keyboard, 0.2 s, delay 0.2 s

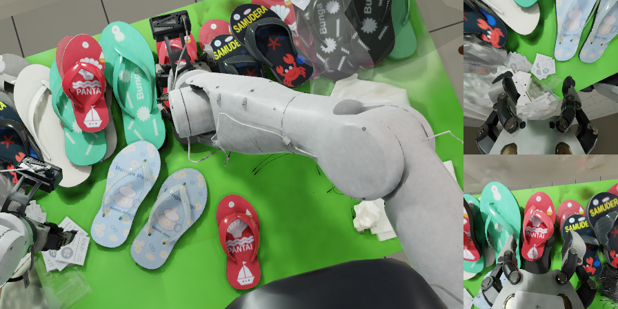R -94 1082 351, -21 79 58, 96 6 27, 95. L -332 1042 33, 6 99 16, 93 0 -36, 88. Camera 1181, 0 99 15, 100 0 0

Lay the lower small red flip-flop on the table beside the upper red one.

R> r1 s1
